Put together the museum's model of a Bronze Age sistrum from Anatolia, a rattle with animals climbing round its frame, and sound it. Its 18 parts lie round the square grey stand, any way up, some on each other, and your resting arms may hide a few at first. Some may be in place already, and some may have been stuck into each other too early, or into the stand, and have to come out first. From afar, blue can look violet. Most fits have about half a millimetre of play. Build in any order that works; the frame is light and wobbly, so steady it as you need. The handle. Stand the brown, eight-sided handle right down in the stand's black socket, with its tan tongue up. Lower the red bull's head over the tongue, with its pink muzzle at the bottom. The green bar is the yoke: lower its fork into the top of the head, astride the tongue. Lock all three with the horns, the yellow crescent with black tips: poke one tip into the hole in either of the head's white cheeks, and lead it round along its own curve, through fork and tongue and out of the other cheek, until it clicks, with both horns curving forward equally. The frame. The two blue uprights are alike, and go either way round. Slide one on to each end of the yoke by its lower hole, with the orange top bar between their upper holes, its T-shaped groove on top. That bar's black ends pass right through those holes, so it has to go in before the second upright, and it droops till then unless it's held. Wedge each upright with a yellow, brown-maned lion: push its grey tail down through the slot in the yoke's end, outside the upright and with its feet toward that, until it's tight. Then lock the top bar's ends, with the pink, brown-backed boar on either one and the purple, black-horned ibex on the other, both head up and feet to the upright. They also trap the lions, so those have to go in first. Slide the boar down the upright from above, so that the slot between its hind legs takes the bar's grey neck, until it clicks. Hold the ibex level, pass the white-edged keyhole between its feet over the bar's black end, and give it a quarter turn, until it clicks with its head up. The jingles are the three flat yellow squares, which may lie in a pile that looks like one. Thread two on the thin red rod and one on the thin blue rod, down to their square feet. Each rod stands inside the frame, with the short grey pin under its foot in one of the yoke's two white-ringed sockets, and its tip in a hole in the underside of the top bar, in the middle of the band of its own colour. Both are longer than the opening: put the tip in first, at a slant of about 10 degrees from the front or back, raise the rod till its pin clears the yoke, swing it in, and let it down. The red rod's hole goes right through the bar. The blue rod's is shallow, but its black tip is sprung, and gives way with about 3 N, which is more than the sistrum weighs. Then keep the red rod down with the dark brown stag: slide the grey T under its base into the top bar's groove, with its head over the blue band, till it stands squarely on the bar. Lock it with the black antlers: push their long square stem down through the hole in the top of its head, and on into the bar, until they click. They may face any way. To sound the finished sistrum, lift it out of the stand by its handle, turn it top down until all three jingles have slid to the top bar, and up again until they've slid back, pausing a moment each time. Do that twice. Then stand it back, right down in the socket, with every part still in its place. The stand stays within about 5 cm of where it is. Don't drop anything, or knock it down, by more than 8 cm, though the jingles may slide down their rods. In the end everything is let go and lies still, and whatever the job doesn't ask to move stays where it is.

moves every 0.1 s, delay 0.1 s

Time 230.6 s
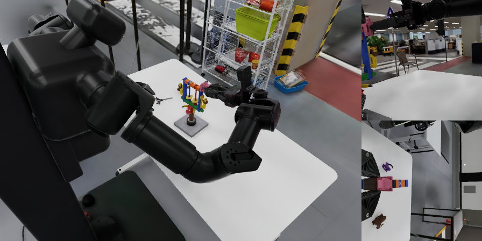C543 R528666475433526570572501569018e525643357 L482682468595514473488599511094e357626520

R500503499
hold
hold
hold
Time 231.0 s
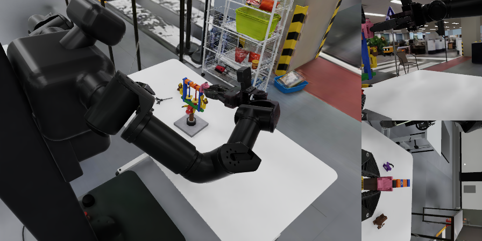C543 R528667475433526570573502569018e525644358 L482682468595514473488599511094e357626520

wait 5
R500503500
R500505500
R500506500
R499505501
R499506501
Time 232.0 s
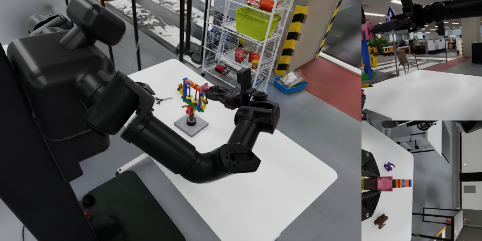C543 R529668474433525570573501569018e524644358 L482682468595514473488599511094e357626520

R499506500
R499505500
R499505501
R499505501
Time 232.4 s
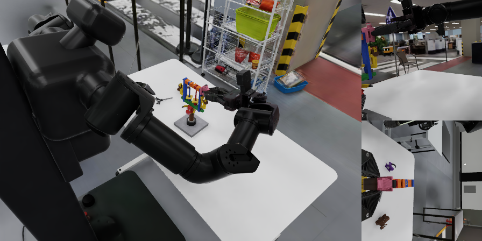C543 R528670474433525570573501569018e524645358 L482682468595514473488599511094e357626520

R499506500
R499505500
R499507500
R499508500
